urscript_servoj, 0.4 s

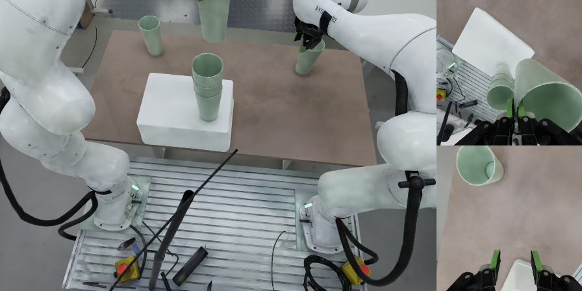R joints 9 -14 12 -115 2 107 90, 476 -221 283, 8 2 -100, -93 -36 -8, 43. L joints -7 -7 -32 -64 -4 64 -80, 327 98 546, 6 -6 -100, 66 -75 9, 4. Camera -270 2 974, 43 3 -90, 10 -100 2
servoj([0.1489, -0.2430, 0.2048, -2.0145, 0.0322, 1.8622, 1.5736]) # right
rq_move(124) # right
servoj([-0.1249, -0.1153, -0.5553, -1.1176, -0.0644, 1.1123, -1.4022]) # left
rq_move(242) # left

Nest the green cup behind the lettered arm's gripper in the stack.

servoj([0.1119, -0.1786, 0.1711, -2.0193, 0.0162, 1.9258, 1.5736]) # right
rq_move(126) # right
servoj([-0.1362, -0.1500, -0.5578, -1.0920, -0.0940, 1.0503, -1.4026]) # left
rq_move(254) # left
